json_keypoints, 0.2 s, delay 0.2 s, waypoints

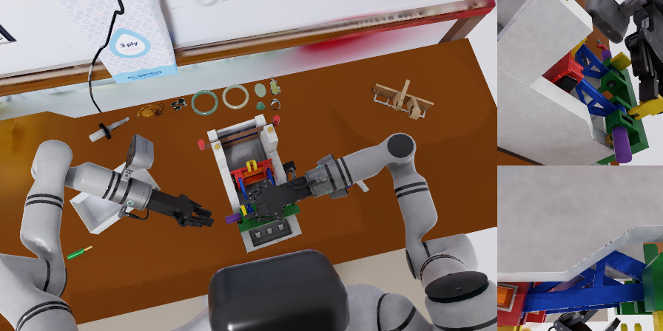R 232 -20 166, -10 96 -27, -99 -11 0, 23. L 240 76 131, -42 -76 -50, -70 -8 71, 24. Camera 118 7 975, 25 -6 -97, -22 -97 0
{"right": {"points": [244.4, -134.6, 198.5, 253.4, -17.3, 166.6, 210.5, -22.0, 166.4]}, "left": {"points": [290.5, 167.6, 190.6, 224.9, 74.6, 146.5, 256.1, 78.0, 115.1]}}

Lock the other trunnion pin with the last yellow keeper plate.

{"right": {"points": [244.2, -135.1, 186.9, 241.7, -19.0, 155.3, 221.8, -21.1, 155.3]}, "left": {"points": [291.1, 167.2, 190.4, 224.8, 74.7, 146.5, 256.1, 77.7, 115.2]}}
